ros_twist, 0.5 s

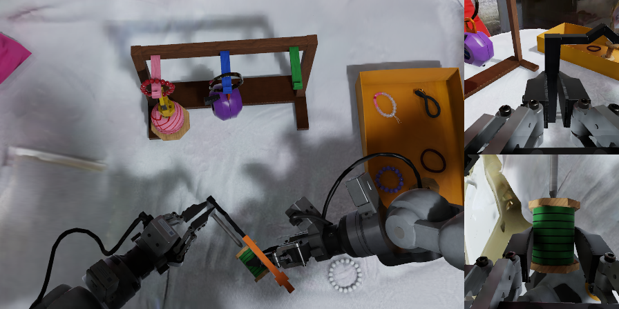R 323 8 130, -17 80 -57, 48 -44 -76, 38. L 401 94 180, 70 -69 -20, -70 -71 -1, 12. Camera 146 40 1229, 32 2 -95, 7 -100 0

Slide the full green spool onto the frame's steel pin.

right_twist: {linear: {x: 0.019, y: 0.020, z: 0.001}, angular: {x: 0.00, y: 0.00, z: 0.00}}
right_gripper: {position: 0.000}
left_twist: {linear: {x: 0.000, y: 0.000, z: 0.001}, angular: {x: 0.00, y: 0.00, z: 0.00}}
left_gripper: {position: 0.000}
